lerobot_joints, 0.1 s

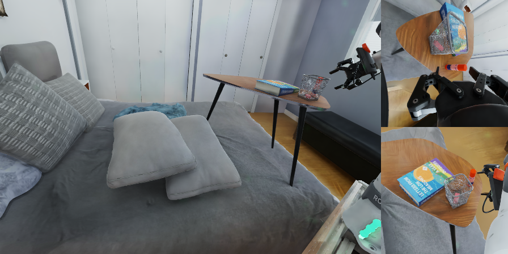R joints -44 14 -26 -108 63 118 7, 552 389 104, -6 75 -65, 35 63 69, 88. Camera -651 74 271, 57 69 -45, 79 -60 8
{"j1.pos": -44.5, "j2.pos": 14.3, "j3.pos": -25.8, "j4.pos": -108.1, "j5.pos": 63.1, "j6.pos": 118.0, "j7.pos": 6.8, "grip.pos": 100}

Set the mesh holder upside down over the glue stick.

{"j1.pos": -43.0, "j2.pos": 9.5, "j3.pos": -25.9, "j4.pos": -116.9, "j5.pos": 68.4, "j6.pos": 124.5, "j7.pos": 15.3, "grip.pos": 100}
